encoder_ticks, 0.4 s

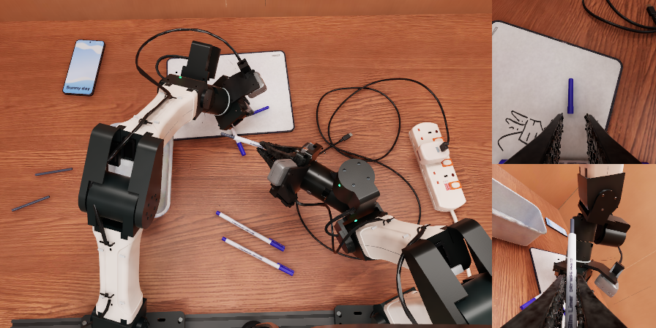R joints 25 90 20 65 -31 -48, 313 -19 173, 59 81 -6, 59 -37 72, 8. L joints -18 128 90 -25 31 43, 466 10 52, 23 -61 -76, -93 -36 1, 19. Camera 7 24 905, 35 -1 -93, -3 -100 0
2327,3074,2275,2793,1696,1501,8,1847,3502,3077,1766,2399,2543,19

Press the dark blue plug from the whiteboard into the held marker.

2326,3076,2276,2798,1698,1669,1,1845,3511,3071,1771,2384,2535,19
